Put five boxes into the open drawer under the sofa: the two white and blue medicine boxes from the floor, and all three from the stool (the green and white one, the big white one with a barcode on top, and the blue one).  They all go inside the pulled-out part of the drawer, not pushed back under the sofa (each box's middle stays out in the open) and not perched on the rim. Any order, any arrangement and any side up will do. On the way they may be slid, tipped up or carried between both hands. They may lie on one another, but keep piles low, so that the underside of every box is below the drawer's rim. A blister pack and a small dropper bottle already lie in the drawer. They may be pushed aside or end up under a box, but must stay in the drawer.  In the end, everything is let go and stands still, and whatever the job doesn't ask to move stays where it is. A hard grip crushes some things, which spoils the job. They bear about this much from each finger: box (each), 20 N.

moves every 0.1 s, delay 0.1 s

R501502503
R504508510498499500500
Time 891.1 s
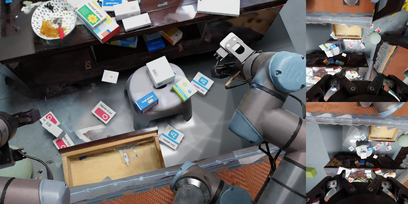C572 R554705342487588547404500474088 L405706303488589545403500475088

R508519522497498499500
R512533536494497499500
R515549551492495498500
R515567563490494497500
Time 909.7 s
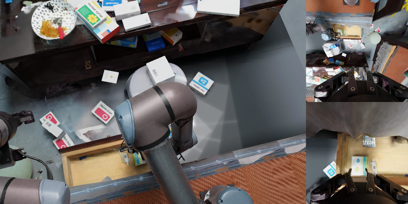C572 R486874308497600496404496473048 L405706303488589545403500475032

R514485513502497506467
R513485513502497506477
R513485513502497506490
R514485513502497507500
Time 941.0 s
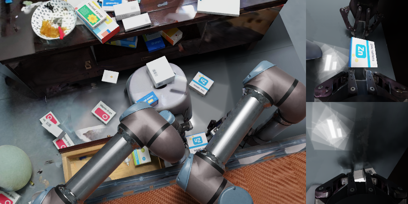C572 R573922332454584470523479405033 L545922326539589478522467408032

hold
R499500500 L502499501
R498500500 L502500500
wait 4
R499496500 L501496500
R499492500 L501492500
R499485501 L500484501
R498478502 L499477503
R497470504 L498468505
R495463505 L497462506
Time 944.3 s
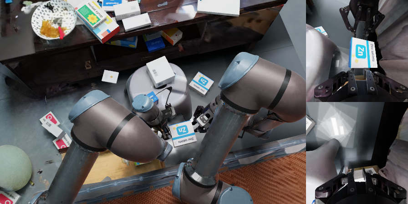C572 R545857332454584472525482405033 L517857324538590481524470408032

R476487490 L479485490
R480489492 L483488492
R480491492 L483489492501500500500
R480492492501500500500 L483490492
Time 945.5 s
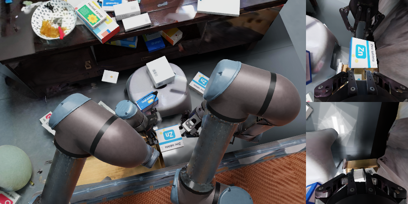C572 R530850325455585473526483405033 L502851317538591483525472407032

R484497493 L487495494
R484497494 L487496494
R484498494 L487497494
R485498494 L488497495
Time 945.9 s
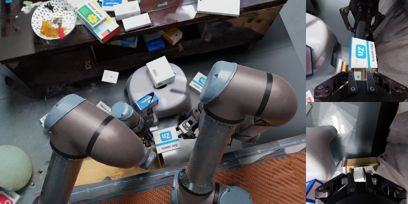C572 R526850323454585473526484405033 L498850315538591483526472407032

R486498495 L489497495
R487498495 L490497496
R488498495 L491497496
R489499496 L492497497
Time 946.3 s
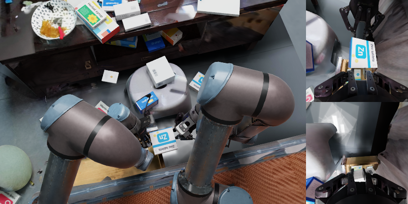C572 R523850322454585474526484405033 L495850314538591483526472407032

R490499496 L493497497
R491499497 L494497497
R492499497 L495497498502500499500
R492499497 L495497498
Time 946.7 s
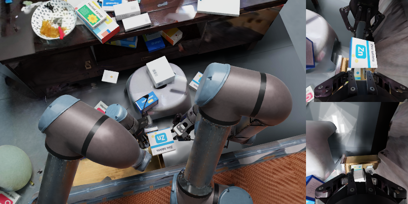C572 R521849321454585474526484405033 L493850313538591483526472407032

R493499497 L496497498
R493499498 L496498499
R494499498 L497498499
R494499498 L497498499
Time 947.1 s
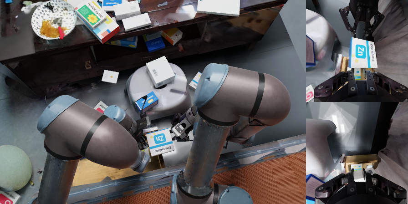C572 R520849320454585474526484405033 L492849313538591484526473407032

R494499498501500501500 L497498499
R494499498 L498497499
R494499498 L498497499
R495499498 L498497499
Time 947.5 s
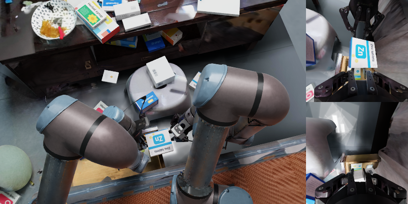C572 R519849320454585474526485405033 L491849312538591484526473407032

R495499498 L498497499
R495499498 L498498499
R494500498 L498498499
R495500498 L498498499
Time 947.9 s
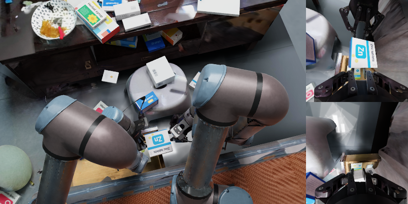C572 R518849320454585474526485405033 L490849312538591484526473407032

R495500499 L499498500
R496499499 L500498500
R497499500 L500497501
R498499500 L501497501
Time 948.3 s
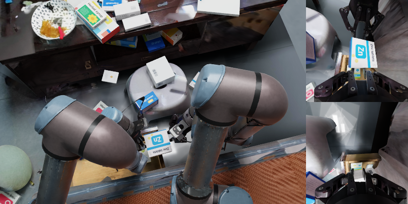C572 R517849319454585474526485405033 L489849311538591484526473407032

R498499500 L501497501
L501498501
L501498501
L501498501
R493500498 L496499498
R489502495 L491500496
R484503493 L486501493
R481504492 L483502492
R479504491 L481503491
R479504491501499501500 L480503490
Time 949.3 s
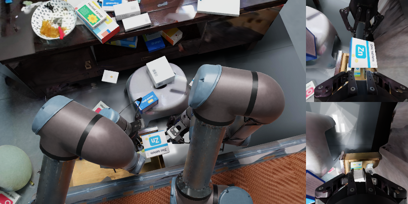C572 R514850318454585475526485404033 L486850310538591485526474407032

R478504491 L479503490501499500500
R478504491 L479503490
R482503492 L482503492
R482504492 L482504492
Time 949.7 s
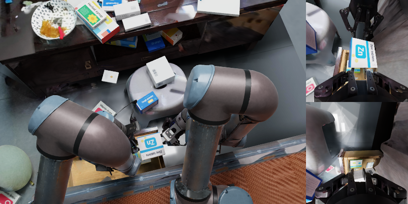C572 R509851316454585475527486405033 L481850308538591485526474407032

R482505492 L482506492
R480507491 L481507491
R479508491 L480508491
R479509491 L479509490
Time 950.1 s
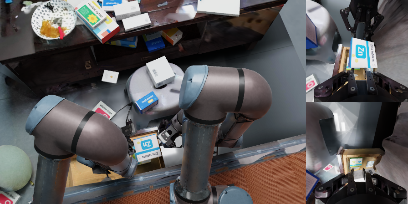C572 R504852314454585475527486405033 L476852306538591486526474407032

R479509491 L479509490
R479509491 L479509490
R479509492501500500500 L479509491501500500500
R479509492 L479509491
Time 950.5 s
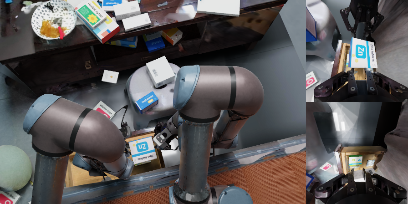C572 R499854312454585475527486405033 L471854304538591486526474407032

R479510492 L479510491
R479510492 L479510491
R479511492 L480510491
R479511492 L480511490
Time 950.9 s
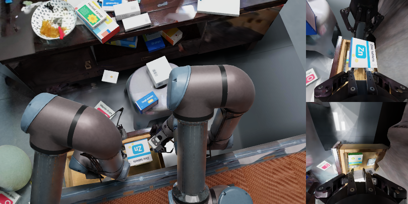C572 R494857310454585475527487405033 L466856302538592486526475407032

R479511492501500501500 L480511490501500500500
R479511492 L480511490
R479511493 L480511491
R484508495 L484508493
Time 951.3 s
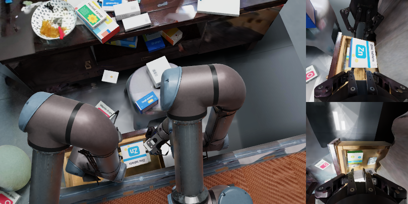C572 R490859308454585476527487404033 L462859300538592487526475407032

R485508495 L485508494
R486508495 L486507494
R486508495 L487508494
R486508496 L487507494
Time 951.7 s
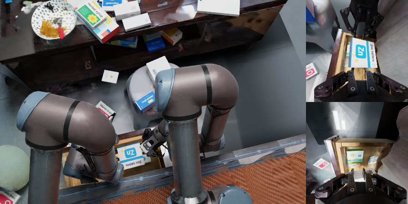C572 R486862306453585476527488404033 L458861298538592487526476407032

R487507496 L488507494
R488507497 L489507494
R489506497 L490506495
R490506497 L490506495501499500500
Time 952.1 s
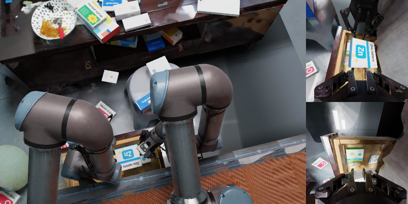C572 R483863305453585476527488404033 L455863297538592487526476407032

R491505498 L491505496
R492505498501499500500 L492504496
R492504498 L493504497
R493504499 L494503497
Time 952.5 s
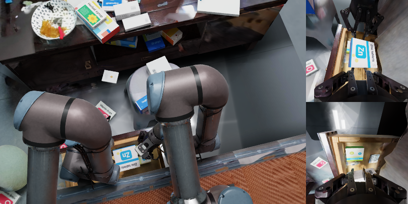C572 R481865304453585476527488404033 L453864296538592488527476407032

R494503499 L494503497
R495503499 L495503497
R495503499 L495502498
R495502499 L496502498
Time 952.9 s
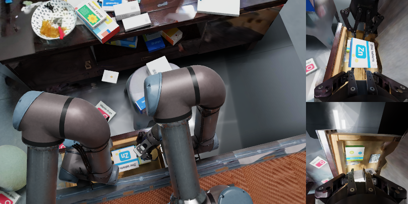C572 R479866303454585476527488405033 L451865296538592488527476407032

R496502500 L496502498
R496502500 L496502498
R496502500 L496502498
R496502500 L496502498
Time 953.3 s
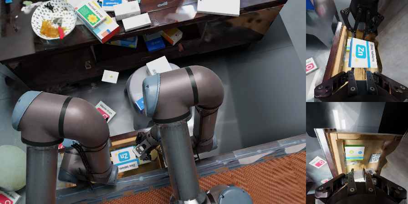C572 R478866303454585476528488405033 L450866295538592488527476407032

R496502500 L496502498
R496502500 L496502498
R496502500 L496502499
R496502500 L497502499
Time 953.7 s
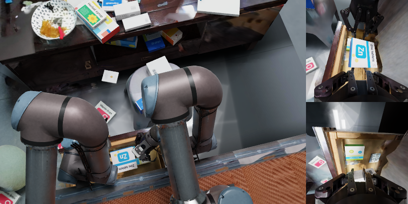C572 R478867303454585476528488405033 L450866295538592488527476407032

R496502500 L497502499
R497501501 L497501499
R497501501 L498501499
R498500501
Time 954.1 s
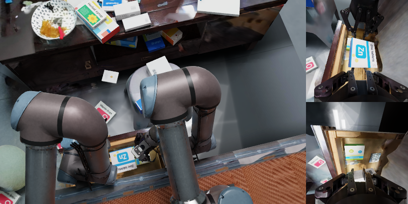C572 R477867302454585476528488405033 L449867295538592488527476407032

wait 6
R496503498 L496503498
R491507496 L492506496
R487510494 L488509494
R484512493 L485511493
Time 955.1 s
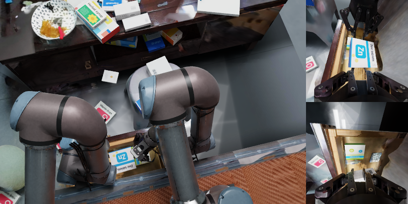C572 R476868302454585476528488405033 L448868294538592488527477407032

R483513493 L483513493
R482514492 L483513492
R481514492 L483514492
R481514492 L483514492
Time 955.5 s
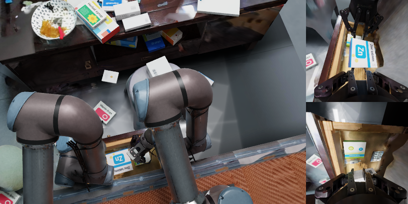C572 R472871301454585476528488405033 L444871292538592488527477407032

R485511494 L487511494
R486511494 L487512494
R487513494 L488513495
R486515494 L487515494
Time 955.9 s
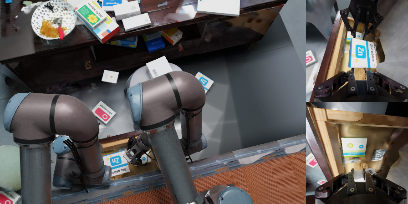C572 R468874299454585476528488405033 L440874291538592488527477407032

R485516494 L486516494
R485517494 L486517494
R485516494 L486517494
R486516495 L487516494
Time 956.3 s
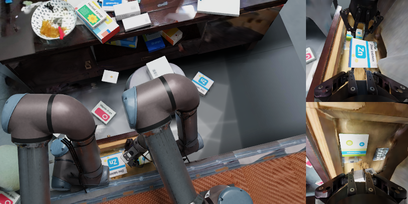C572 R464878298454585476528488405033 L436877289538592488527477407032

R487515495 L488515495
R489513496 L489513495
R491510497 L492510496
R493510497 L494510497
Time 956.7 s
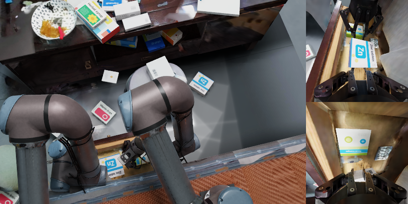C572 R461882296454585476528488405033 L433881288538592488527477407032

R494509498 L495510498
R495510498 L496510498
R496510498 L497510498
R496509499 L497509499
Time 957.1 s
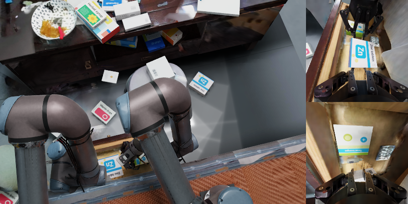C572 R459884296454585476528488405033 L432884288538592488527477407032

R497508499 L498509499
R497507499 L498508499
R497507499 L498507499
R497506499 L498506499
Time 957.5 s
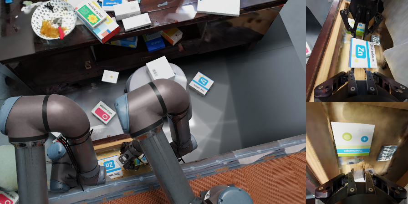C572 R459886295454585476528488405033 L431886287538592488527477407032

R498506499 L498505499
R498505500 L499505499
R498505500 L499505500
R498504500 L499504500
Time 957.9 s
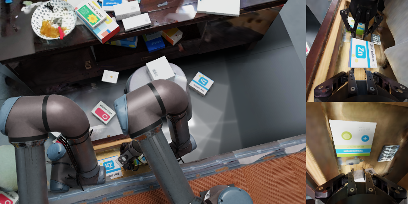C572 R458888295454585476528488405033 L430887287538592488527477407032

R498504500 L499504500
R498504500 L499504499
R499503500 L499504499
R499503500 L500504499
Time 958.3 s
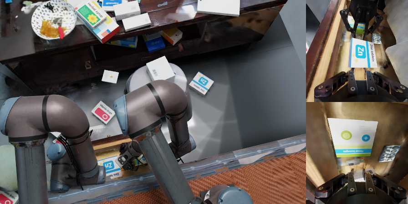C572 R458889295454585476528488405033 L430888287538592488527477407032

R499503500 L500504500
R500504500 L500504500
R500504500 L500504500
R500504500 L501504500
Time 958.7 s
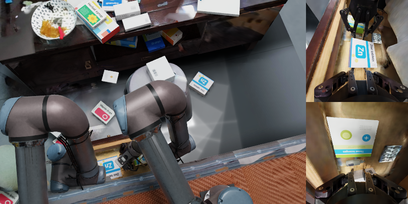C572 R457889295454585476528488405033 L430889287538592488527477407032

R500503500 L501503500
R500502500 L501502500
hold
hold
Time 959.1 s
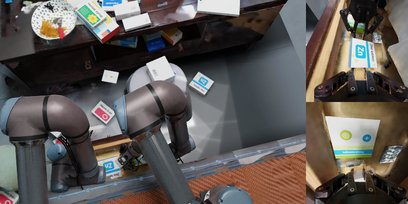C572 R457890295454585476528488405033 L430890287538592488527477407032

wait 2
R502500501 L498500500
R504500502 L496500499
R506500502 L495500498
R507500503 L494500498
R508498502 L494497498
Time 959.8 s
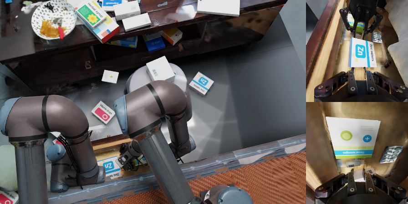C572 R458890295453585476528488405033 L429890286538592488527477407032

R507496502 L495495499
R506481501 L495480499
R505465502 L496465499
R506447502 L495448498
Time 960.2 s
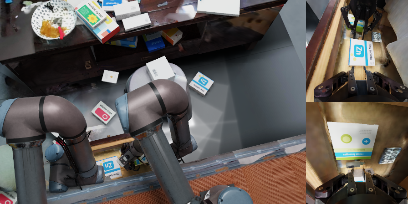C572 R459889295453585476528488405033 L428889286538592488527477407032

R507434503 L494434498
R518430513501503499500 L509431507
R529429523500506498500 L524431516
R539431533500510497500 L538433524
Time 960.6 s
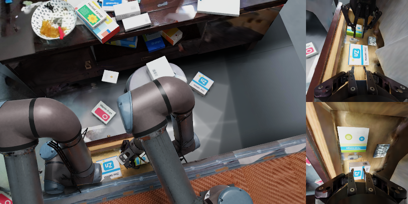C572 R461875297453585477527488404033 L427875287538592488527477407032

R546432539500512496500 L548435530
R537449531500510497500 L540451524
R539449532500510496500 L542451526500499500500
R540449534500510496500 L545451527
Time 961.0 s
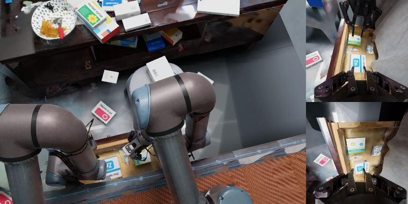C572 R470859305453586480518488402033 L437860293538592488527477407032

R544443538500511496500 L549446530
R548439542499512496500 L554442533
R550436543499513495500 L556439535
R539451532499510496500 L544452527
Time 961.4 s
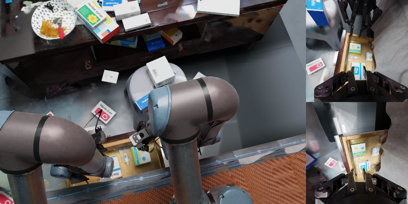C572 R480846314455588484509487401033 L448847300538592489528477407032

R540450532500510496500 L544452527500499501500
R541449533500511496500 L545450528
R545443538500512496500 L549446531
R548439541499513496500 L553441534
